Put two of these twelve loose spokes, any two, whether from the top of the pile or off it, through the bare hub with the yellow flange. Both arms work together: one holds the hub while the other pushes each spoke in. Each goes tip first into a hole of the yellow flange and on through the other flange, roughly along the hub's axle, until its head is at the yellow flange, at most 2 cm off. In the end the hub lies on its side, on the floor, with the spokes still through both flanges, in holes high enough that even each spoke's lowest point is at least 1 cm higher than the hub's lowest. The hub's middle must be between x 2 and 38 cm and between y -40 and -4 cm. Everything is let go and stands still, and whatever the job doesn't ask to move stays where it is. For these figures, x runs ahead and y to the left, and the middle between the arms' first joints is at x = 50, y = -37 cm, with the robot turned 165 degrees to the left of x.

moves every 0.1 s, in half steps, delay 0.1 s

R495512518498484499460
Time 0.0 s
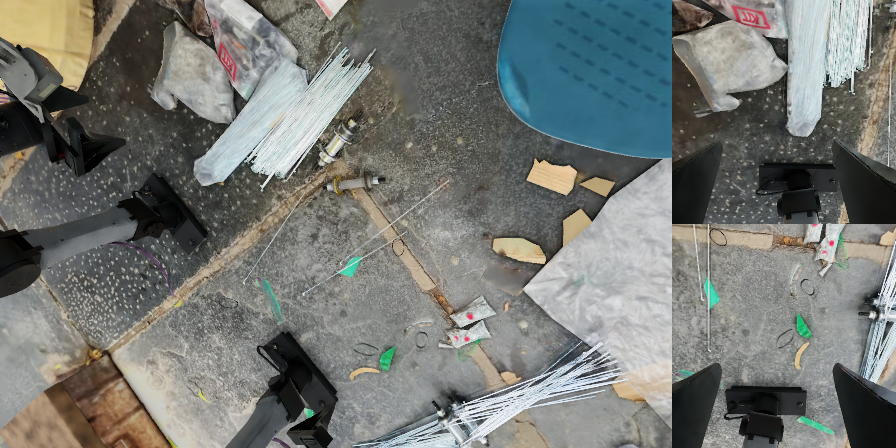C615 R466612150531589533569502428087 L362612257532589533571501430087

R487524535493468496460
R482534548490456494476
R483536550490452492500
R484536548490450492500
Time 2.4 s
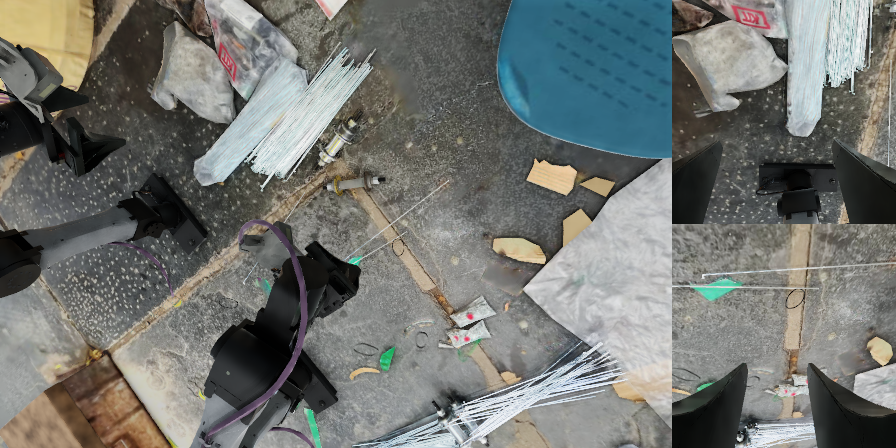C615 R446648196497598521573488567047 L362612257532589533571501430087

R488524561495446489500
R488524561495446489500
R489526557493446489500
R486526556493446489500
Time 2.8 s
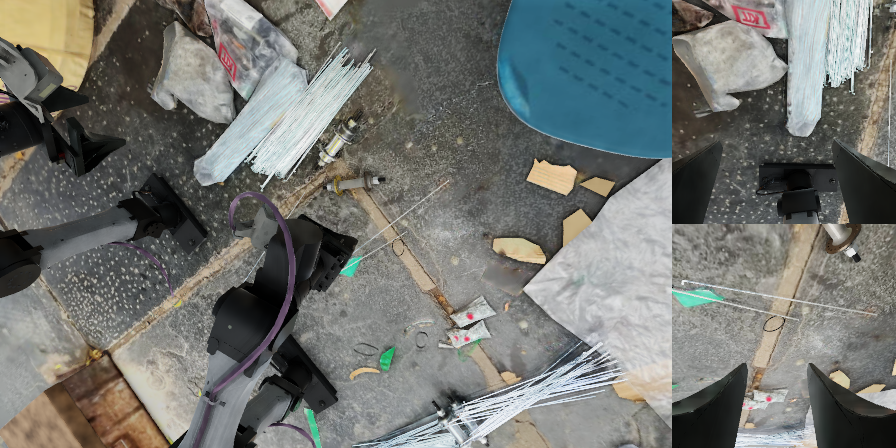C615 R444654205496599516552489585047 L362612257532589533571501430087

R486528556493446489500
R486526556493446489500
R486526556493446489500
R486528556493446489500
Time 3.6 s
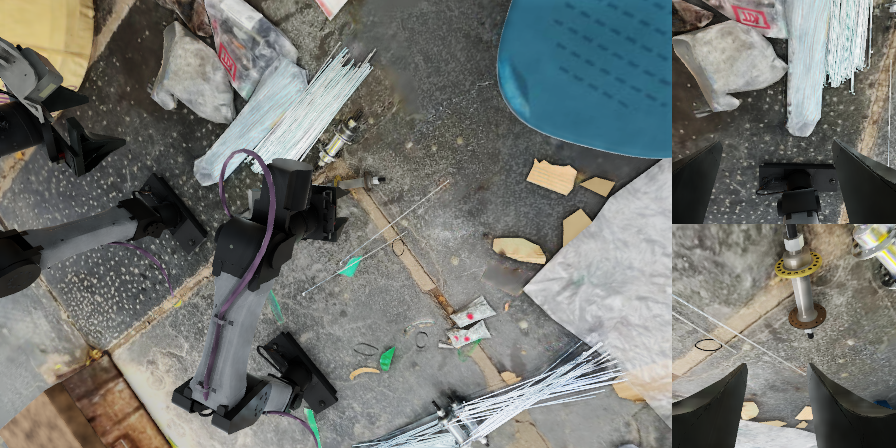C615 R438665220497600503501497600047 L362612257532589533571501430087

R495520526498472494500
R497520519498480494500
R498522515498486494500
R495526514497488497500
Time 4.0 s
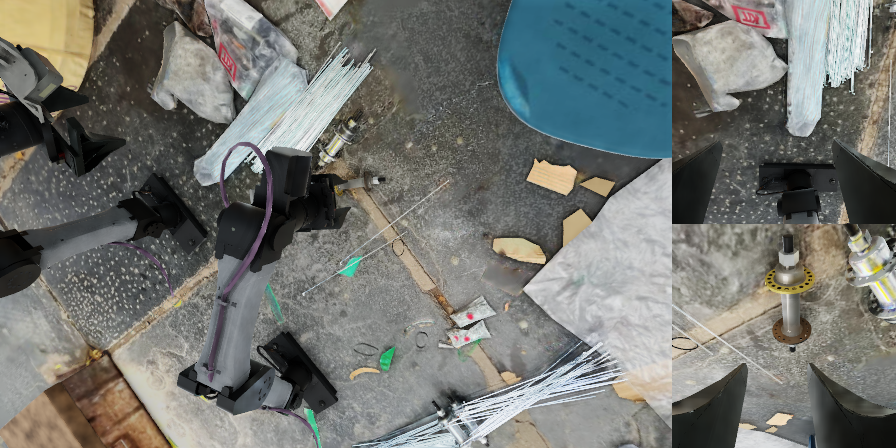C615 R437669223498600500487499599047 L362612257532589533571501430087

R495526514499490496500
R497524511499492498500
R496524509497492497500
R495530504495492497500
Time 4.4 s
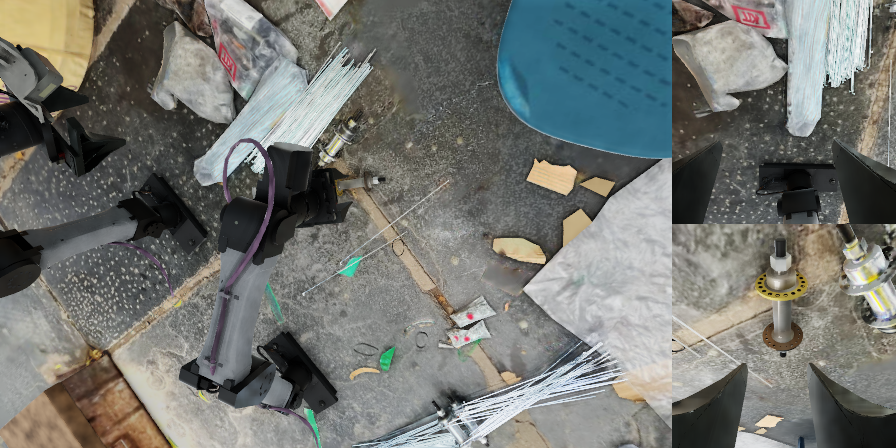C615 R437671225499600501483499599047 L362612257532589533571501430087

R495528504495494497500
R495520504
R496516501
R496514501
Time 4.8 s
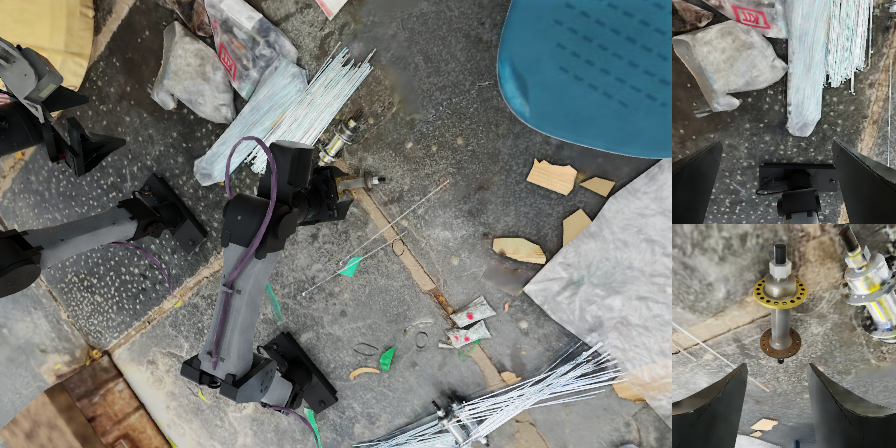C615 R436673226499600500481500598047 L362612257532589533571501430087

R496512501
R498510501
R498510501
R498508501
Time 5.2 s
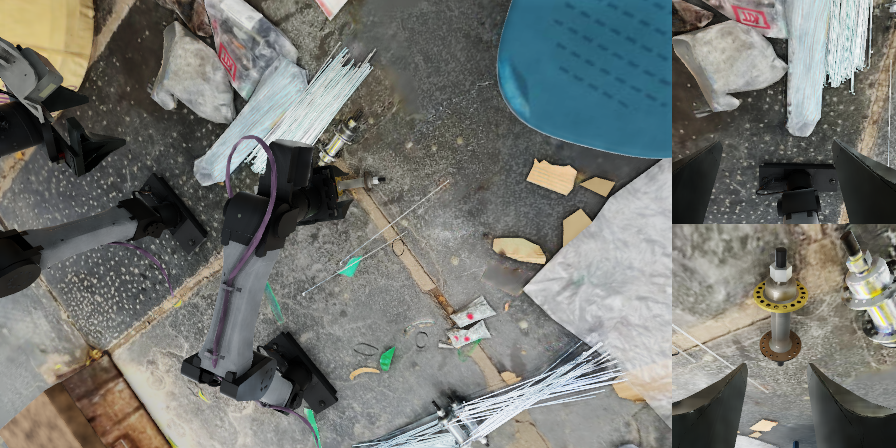C615 R436674226500600499480501598047 L362612257532589533571501430087

R500504500
hold
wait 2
R504522501
R509540502500502500500
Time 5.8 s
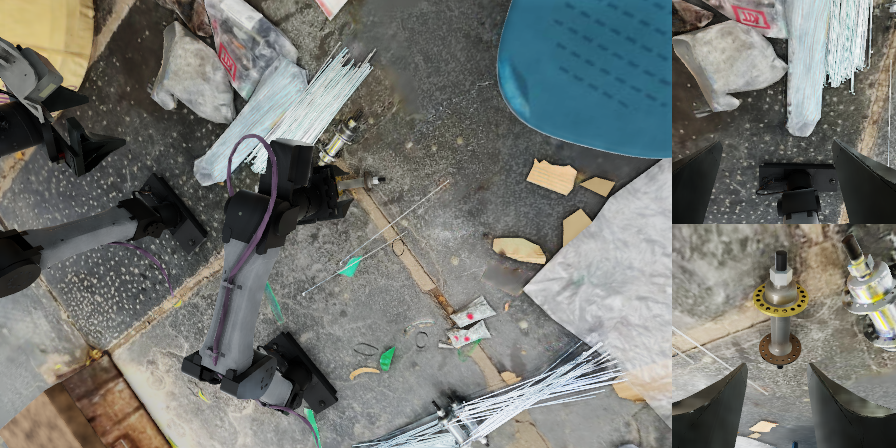C615 R436675226500600499480501598047 L362612257532589533571501430087

R512546497
R511534493496504501500
R509526495
R510522499
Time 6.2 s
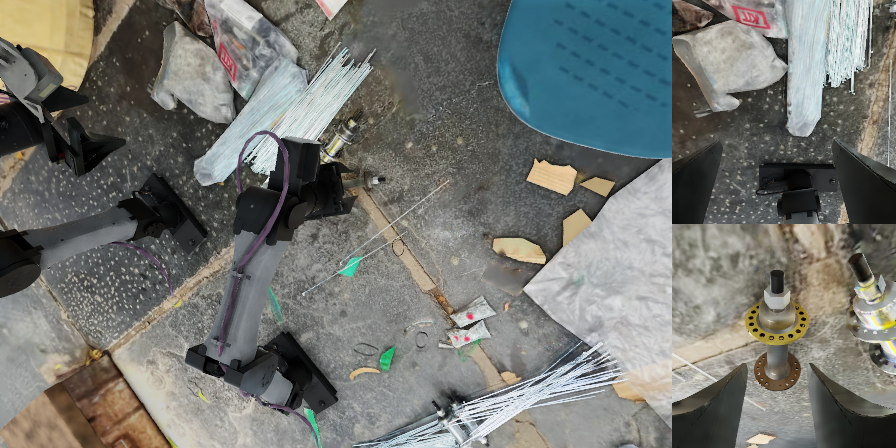C615 R436681226500600499480501598047 L362612257532589533571501430087

R510522497
R511522495
R512520497
R512518497498504501500
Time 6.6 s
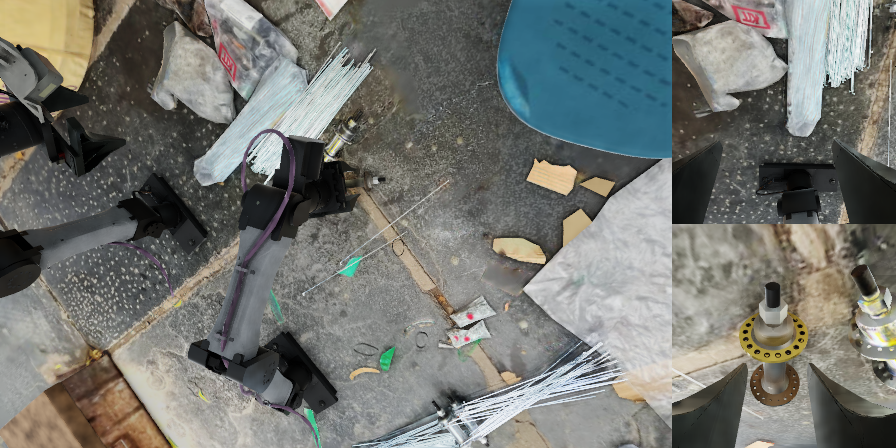C615 R436685227500600499480501598047 L362612257532589533571501430087

R513518496
R513518496
R513512494
R513506494
